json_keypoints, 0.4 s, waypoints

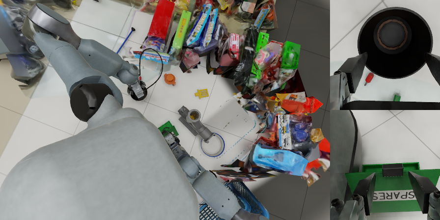R 122 47 154, -4 63 -77, 100 7 0, 45. L 113 379 117, 0 0 -100, -100 0 0, 74. Camera 109 29 1191, 8 14 -99, 86 -51 0
{"right": {"points": [127.0, -28.8, 246.6, 89.3, 45.1, 153.9, 154.5, 49.4, 153.8]}, "left": {"points": [113.0, 378.9, 236.7, 65.6, 378.5, 116.8, 159.8, 378.6, 116.6]}}

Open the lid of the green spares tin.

{"right": {"points": [127.2, -15.1, 233.6, 89.3, 58.9, 140.9, 155.5, 63.4, 141.2]}, "left": {"points": [112.9, 378.9, 236.6, 65.8, 378.5, 116.7, 159.5, 378.6, 116.5]}}
